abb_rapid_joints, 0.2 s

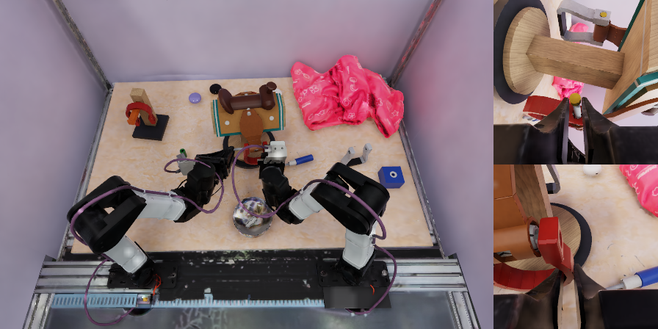R joints 49 105 33 62 45 10, 355 -71 82, 99 6 -15, 5 -100 -4, 12. L joints -43 93 29 47 -31 -104, 350 52 124, 95 -19 -25, 27 4 96, 11. Camera -161 -26 951, 49 2 -87, 0 -100 -3
T_ROB_R: MoveAbsJ [49.4,104.8,32.5,61.8,45.4,9.6], vmax, fine, tool0;
T_ROB_R: g_MoveTo 12.2;
T_ROB_L: MoveAbsJ [-43.4,92.6,29.0,47.3,-31.3,-103.8], vmax, fine, tool0;
T_ROB_L: g_MoveTo 11.4;

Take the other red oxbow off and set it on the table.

T_ROB_R: MoveAbsJ [50.2,106.4,32.9,65.1,45.5,7.1], vmax, fine, tool0;
T_ROB_R: g_MoveTo 0.0;
T_ROB_L: MoveAbsJ [-40.7,91.2,25.9,50.1,-28.8,-102.5], vmax, fine, tool0;
T_ROB_L: g_MoveTo 0.0;
